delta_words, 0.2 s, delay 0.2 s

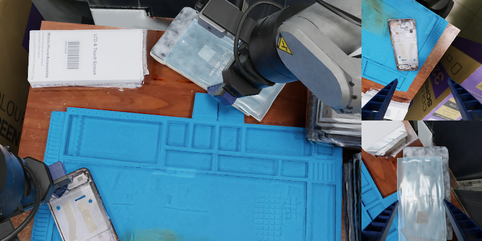R 76 860 338, -33 91 23, 57 0 82, 83. L -207 777 114, 0 100 0, -91 0 -42, 91. Camera 910, 0 96 28, 100 0 0

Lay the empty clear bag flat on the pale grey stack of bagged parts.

R left 1 down 8 away 12 tipaway 0 close 10 L left 1 down 1 near 1 tipaway 0 open 1
